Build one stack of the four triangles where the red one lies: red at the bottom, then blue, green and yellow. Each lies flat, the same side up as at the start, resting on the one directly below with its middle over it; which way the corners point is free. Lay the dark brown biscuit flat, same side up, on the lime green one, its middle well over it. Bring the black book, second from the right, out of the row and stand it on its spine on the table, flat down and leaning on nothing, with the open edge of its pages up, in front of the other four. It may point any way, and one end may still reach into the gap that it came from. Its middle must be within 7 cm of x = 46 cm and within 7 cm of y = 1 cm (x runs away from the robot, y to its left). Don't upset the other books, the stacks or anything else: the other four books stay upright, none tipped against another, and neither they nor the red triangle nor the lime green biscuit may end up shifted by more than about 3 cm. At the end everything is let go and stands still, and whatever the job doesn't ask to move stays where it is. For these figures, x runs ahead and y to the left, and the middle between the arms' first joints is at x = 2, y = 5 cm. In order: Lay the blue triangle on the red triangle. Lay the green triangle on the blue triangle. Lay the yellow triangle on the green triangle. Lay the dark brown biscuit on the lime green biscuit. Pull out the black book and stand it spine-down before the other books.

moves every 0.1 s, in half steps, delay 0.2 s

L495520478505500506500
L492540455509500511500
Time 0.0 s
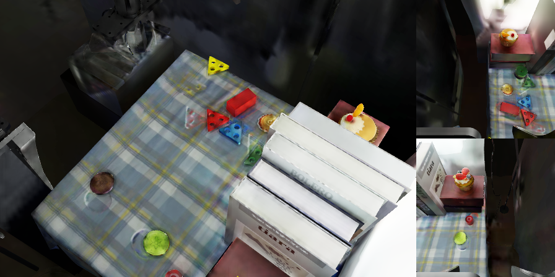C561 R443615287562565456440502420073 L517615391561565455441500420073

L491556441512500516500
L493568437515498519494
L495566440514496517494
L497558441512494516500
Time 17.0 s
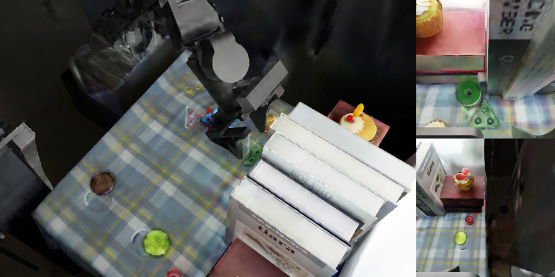C561 R443615287562565456440502420073 L519659337559565453438499421071

L498530504507502502500
L498530504507502502500
L498530504507502502500
L498530504507502502500
L498526504507502502500
L498518504
L500506503
hold
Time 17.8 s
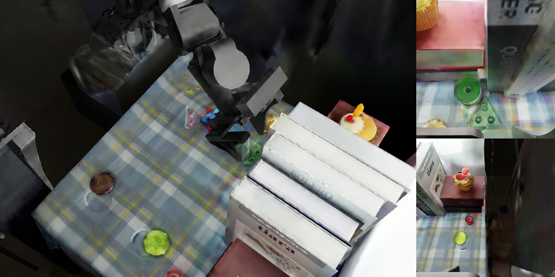C561 R443615287562565456440502420073 L519662337559567454438501422071

hold
L507508499
L513514497
L516520495
L515516493
L513510494
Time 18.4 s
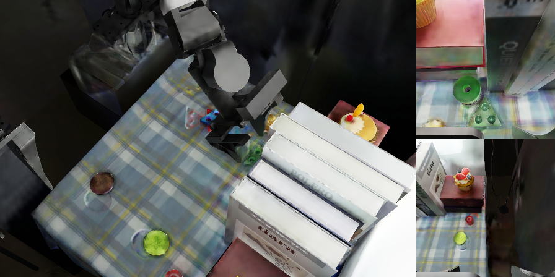C561 R443615287562565456440502420073 L519664337558568455437502422071

L515504493
L514502492
L510508490
L505514491
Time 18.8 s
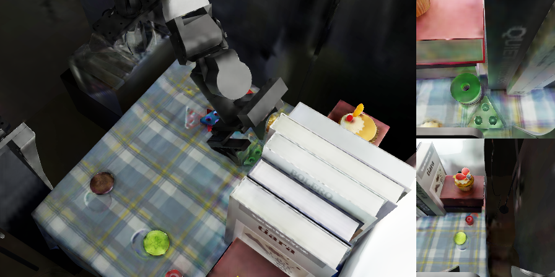C561 R443615287562565456440502420073 L520667337558568455437502422071

L505510493
L503504495
L503500495
L503498495
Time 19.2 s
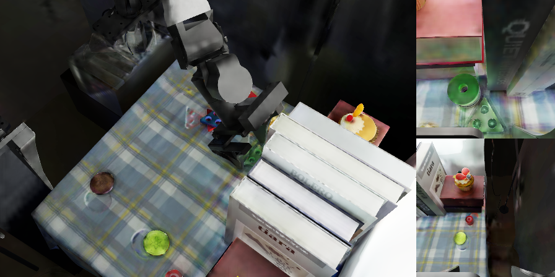C561 R443615287562565456440502420073 L520669336558568455437502422071

L503498498
hold
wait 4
L502500499498500501466
L502500499498500501466
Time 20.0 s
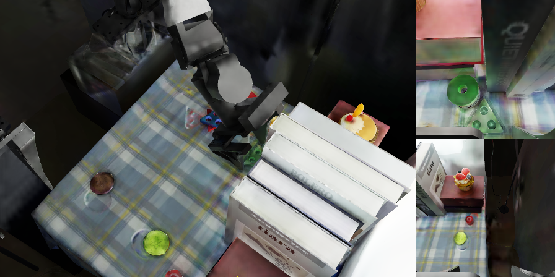C561 R443615287562565456440502420073 L520669336558567454437502422071

L503500500500498500479
L503500500500498500490
L503500500500498500490
L503500500500498500490
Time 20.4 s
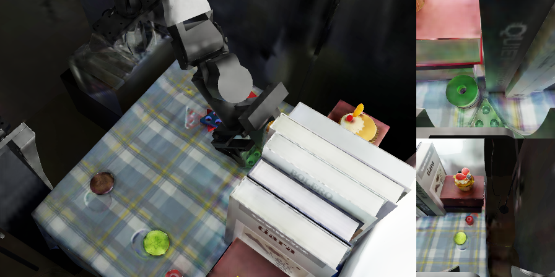C561 R443615287562565456440502420073 L520669336558567454437501423048

L503478500
L503454500
L485442520
L466432540498498497490
L453424550495498497490
L445436562495498497490
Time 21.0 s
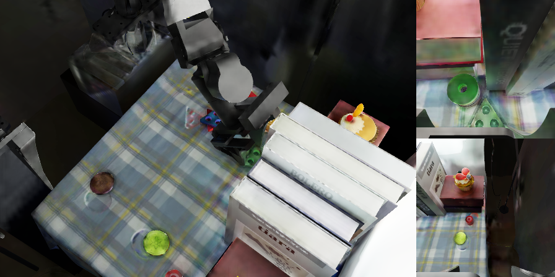C561 R443615287562565456440502420073 L519667337557569455437502423048

L439452559495498497490
L436470561
L457478539
L468478531493496495490
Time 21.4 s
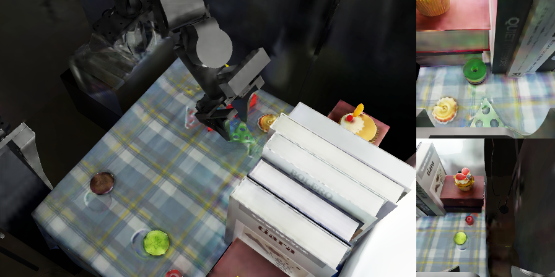C561 R443615287562565456440502420073 L511660347557568454437501423048

L473480527492496493490
L469484532493496495490
L473480524491496495490
L482474512489496493490
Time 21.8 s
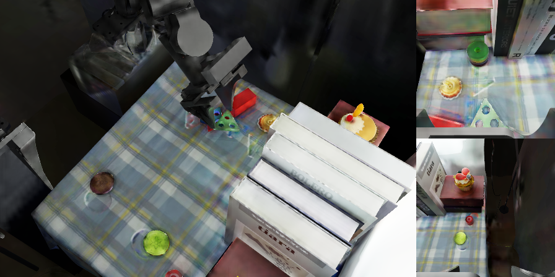C561 R443615287562565456440502420073 L505662354557568455436502423048

L485472510489496493490
L488474507491496495490
L491474505491498495490
L496482501492498493490
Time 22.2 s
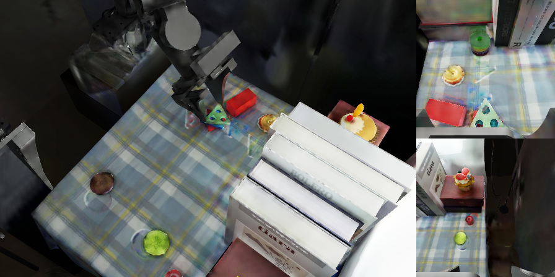C561 R443615287562565456440502420073 L501662358557568454437501423048

L498488497493498495490
L499492496493498495490
L501490494493498495490
L501490494495498497490
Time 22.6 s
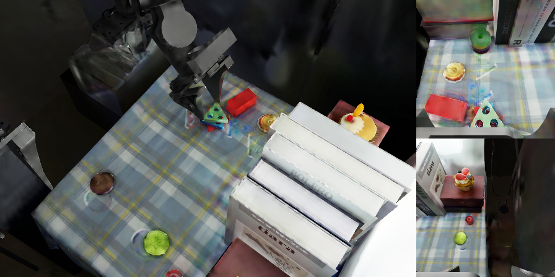C561 R443615287562565456440502420073 L500663359558567453437501423048

L501488494495498497490
L501488494495498497490
L500488497
L499490498
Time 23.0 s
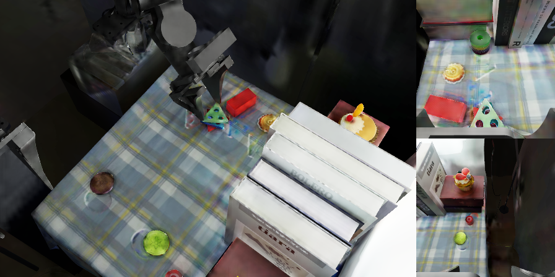C561 R443615287562565456440502420073 L500663358558566453437500423048

L499490498
L499490498
L499490498
L499490498
L499490498
L499490498
L499490498
L499490498
L499490498
L499490498
L499490498
L500490500
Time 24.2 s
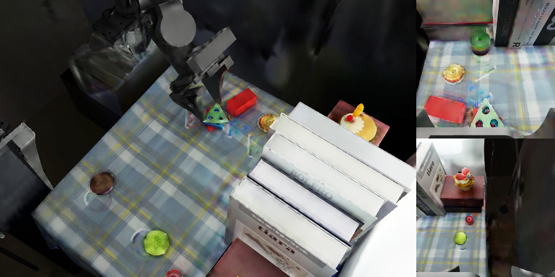C561 R443615287562565456440502420073 L500663358559566452437500422048

L502490499
L502492499
L502496499
hold
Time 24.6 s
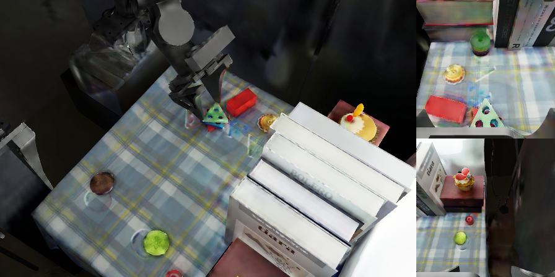C561 R443615287562565456440502420073 L500662358559565452437500422048

L502496499
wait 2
L497508502503500500490
L495518507507500502490
L495520507507500502490
L495522507508500504490
L495522507508500504517
L495522507508500504517
L495522507508500504514
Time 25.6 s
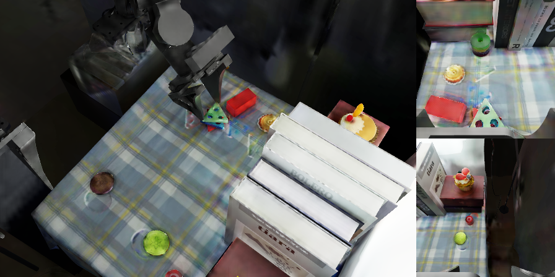C561 R443615287562565456440502420073 L500662358560565452437500422049

L495522507508500504500
L497518505505500503500
L497512505
L498506504
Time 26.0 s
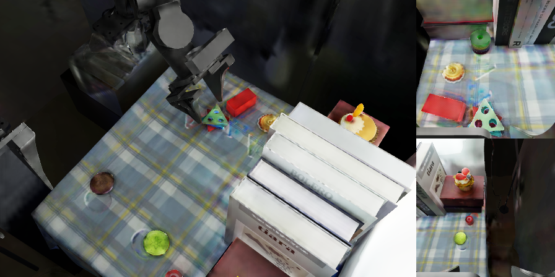C561 R443615287562565456440502420073 L500664359559566454437501422066

L498482504
L498458504
L502452532509498511500
L510444554511496517500
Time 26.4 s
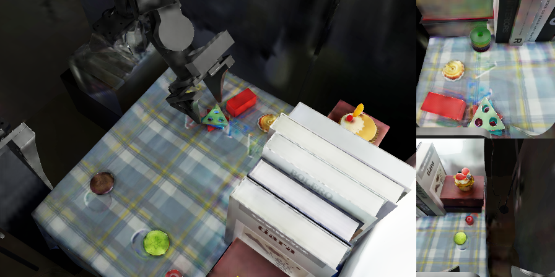C561 R443615287562565456440502420073 L499664359558567455438502422066

L510452554509498518500
L507474573516498526500
L496492585522502531500
L493494575520504528500
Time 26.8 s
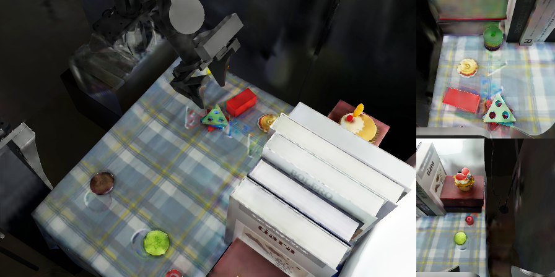C561 R443615287562565456440502420073 L501658366556573460441502419066

L493494575517504527500
L494490566514506527500
L499490562513504526500
L498486542507506518500
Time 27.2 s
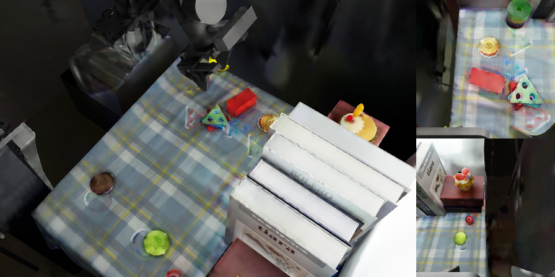C561 R443614287562565456440502420073 L501660380544585472443502418066

L495492529504506515500
L495498522504508515500
L500500523504506512500
L503502520503504510500
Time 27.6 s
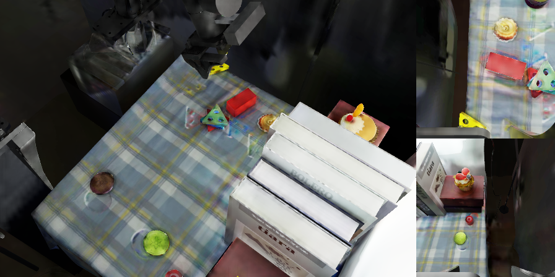C561 R443614287562565456440502420073 L501661387538590477444503418066

L504502515503504510500
L504502512502504509500
L504502512502504509500
L506500511501504507500
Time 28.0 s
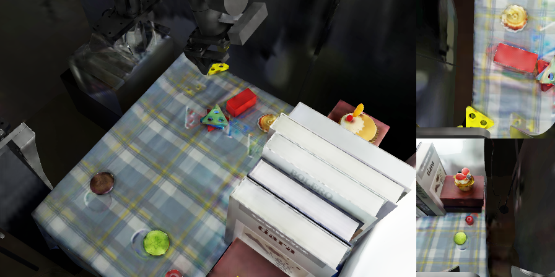C561 R443614287562565456440502420073 L501663391533592480443503418066

L506498508501502507500
L505496503
L506492498
L506490495
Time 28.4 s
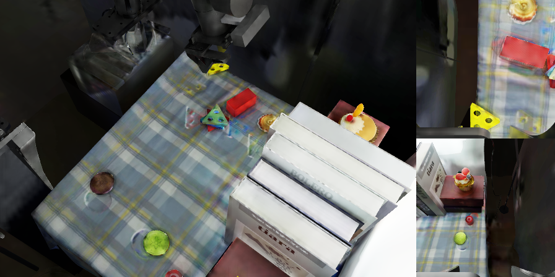C561 R443614287562565456440502420073 L501664393530594483444503417066

L508488494
L508488494
L508488494
L508488494
L509488493
L508490494
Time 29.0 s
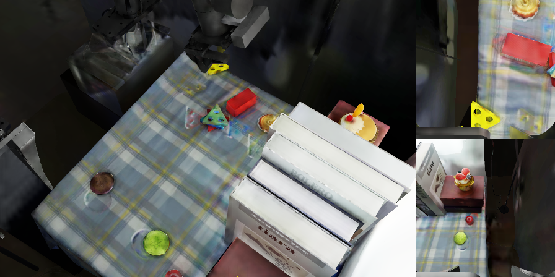C561 R443614287562565456440502420073 L501664394529594483444503417066

L505496496
hold
hold
L497510500
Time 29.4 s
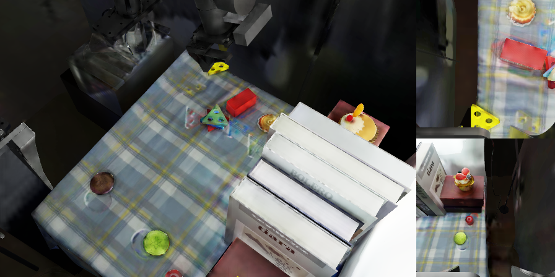C561 R443614287562565456440502420073 L502663393529594482443502418065

L494516502498502501500
L494520502
L494526502
L494528502
L496528501
L500526500
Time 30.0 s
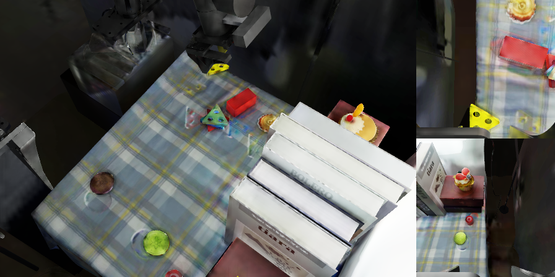C561 R443614287562565456440502420073 L501665393528594481443501418065

L502524499
L502520499
L500516500
L498512501
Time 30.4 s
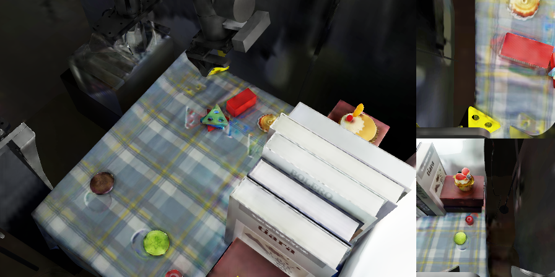C561 R443614287562565456440502420073 L501667393528594481442501418065

L497510502
L497512502
L497510502
L498506501
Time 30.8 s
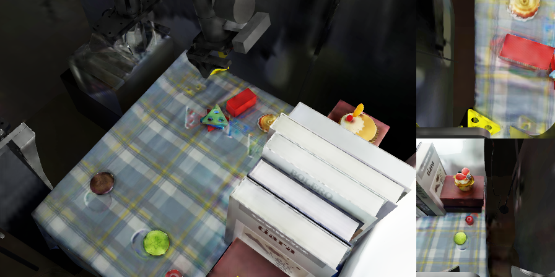C561 R443614287562565456440502420073 L501668392528594481442501418065

L498506501
L497506502
L497506502
L497506502
L497506502
L497506502
L498504501
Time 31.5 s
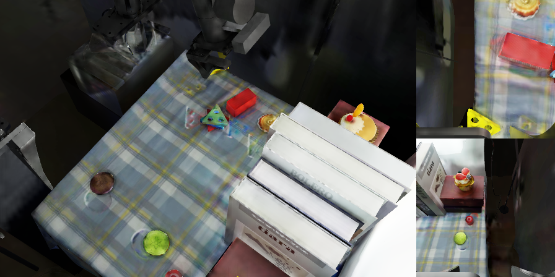C561 R443614287562565456440502420073 L501668393528594481442501418065

hold
hold
hold
L501500502500502500465
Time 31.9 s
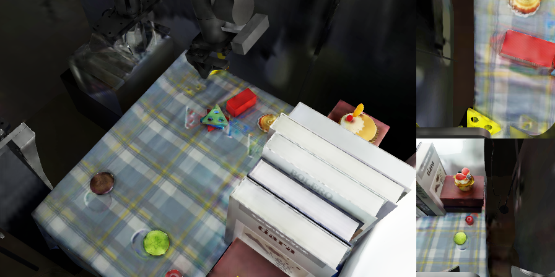C561 R443614287562565456440502420073 L501669393528594481442501418065

L500500500500502500465
L501500502500500500479
L500500500500500500489
L500500500500500500490
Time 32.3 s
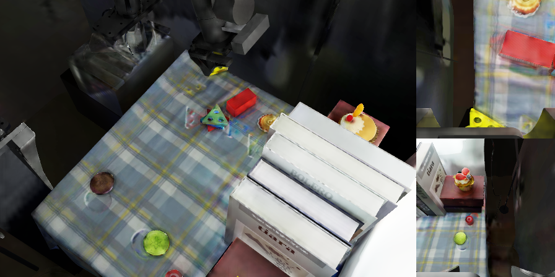C561 R443614287562565456440502420073 L501669393528594481442501419042

L500500500500500500490
L500478500
L500454500
L499432467499508498490
L502412435496516495490
L502420409495520494490
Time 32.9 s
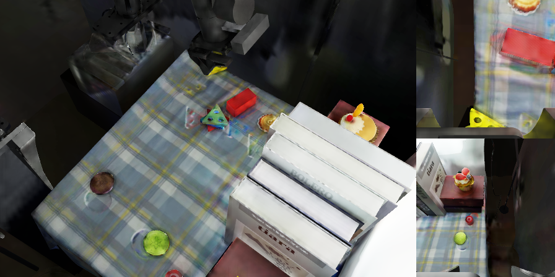C561 R443614287562565456440502420073 L501668393527595482442501419042

L494444405498522497490
L488476428504516502490
L484492436507514505490
L486492432505514503490
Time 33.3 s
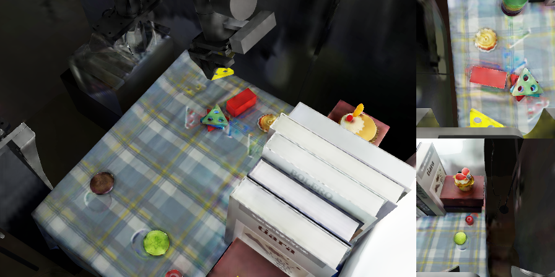C561 R443614287562565456440502420073 L503656378529592474433500426042

L491486425503514500490
L494488428500512500490
L494494441500510500490
L494498454502508499490
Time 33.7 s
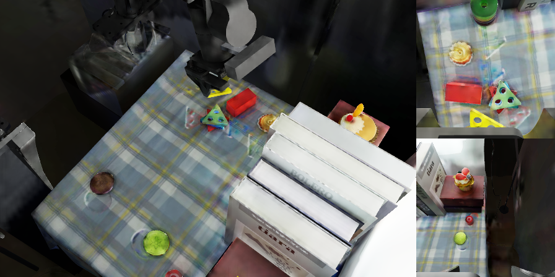C561 R443614287562565456440502420073 L502657367525593473426500432042

L493500462503506500490
L494496467502506499490
L496494470
L496494473500504500490
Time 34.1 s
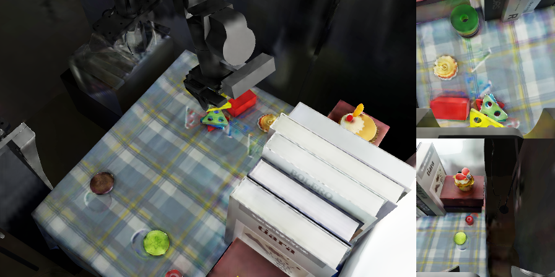C561 R443614287562565456440502420073 L502658359524593472423500436042

L497492480
L496498485
L494504492
L494508492
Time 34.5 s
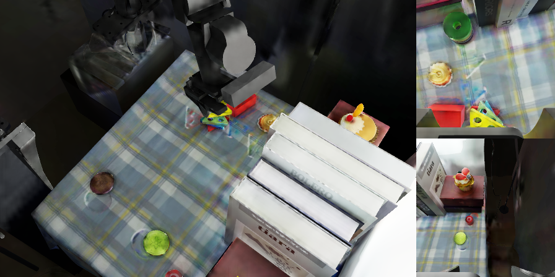C561 R443614287562565456440502420073 L502658357524593471423500437042

L494508492
L494506492
L494506492
L492504493
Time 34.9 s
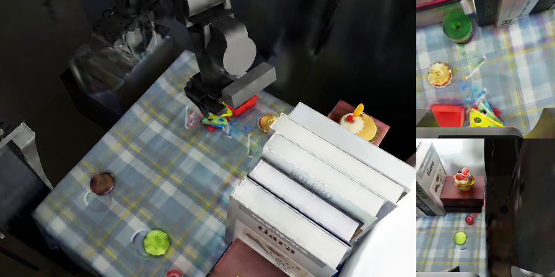C561 R443614287562565456440502420073 L502659357524593471423500437042

L492504493
L492504493
L492504493
L492504493
L493504495
L498502497
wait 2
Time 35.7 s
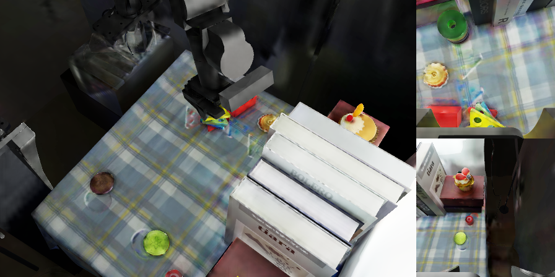C561 R443614287562565456440502420073 L501659356523593471422500438042

hold
L501510502503500500490
L500522503507500502490
L501522504507500502490
L501516504
L501502502500500500517
L500498500500500500517
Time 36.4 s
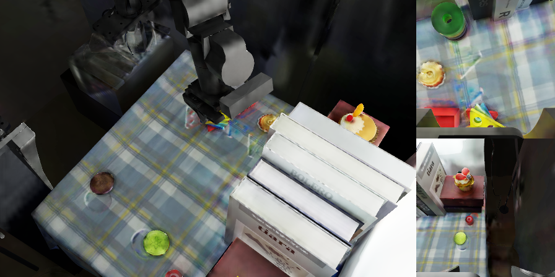C561 R443614287562565456440502420073 L501663356522594474422501438042

L501498502500500500513
hold
hold
hold
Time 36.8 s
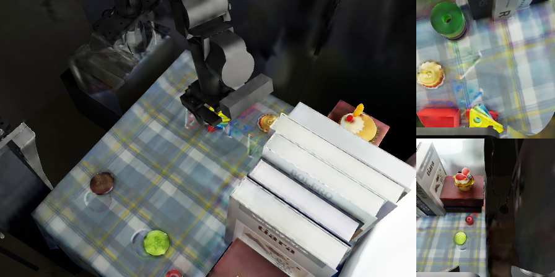C561 R443614287562565456440502420073 L501663356522594474422501438059

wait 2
R502522522505500506500 L501480502
R505544542510500513500 L501464502
R505566560514500517500 L500446500
R497566551514504517500 L502444499
R490570549515506522500 L502434512
R490570549515508522500 L498424527498500497500
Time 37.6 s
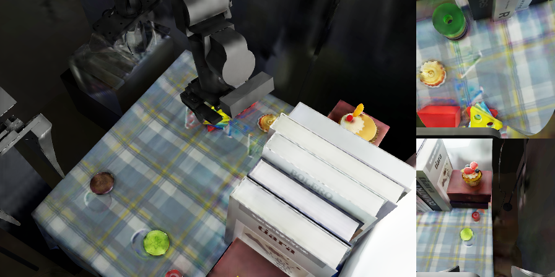C561 R445619293561568459443503418073 L501660356521594474422501438058

R495580561517508525500 L496408537493500495500
R493574549516508523500 L500412528492500493500
R489576547514508524494 L505424545488500492506
R487574548513510523494 L506444565488500489506
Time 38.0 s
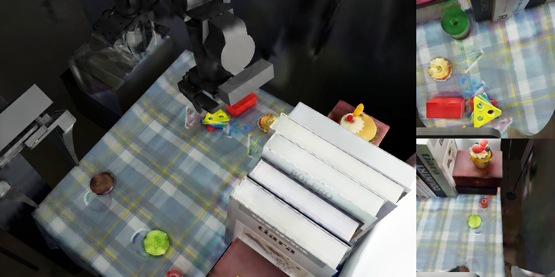C561 R446627301556575464443503418073 L500653358522594474422501438058

R491582559514508524500 L503456587488502489505
R490570549513506523500 L502464570490502490500
R491572543513508523500 L506462559486504488505
R492574545513508523500 L507464556483504488505
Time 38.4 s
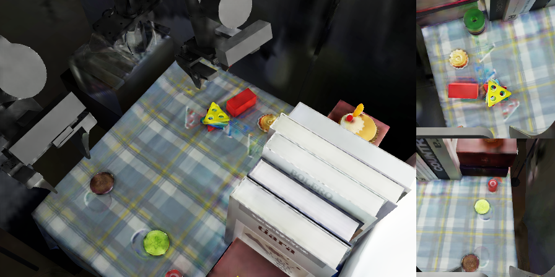C561 R446636310548582469442503418067 L500646369526592471423501437064

R494582551514506524500 L504466569483504488500
R494572543512506521500 L504466556486504488500
R496566524511508517500 L504466543486506488505
R500556510507508512500 L502474534487508490505
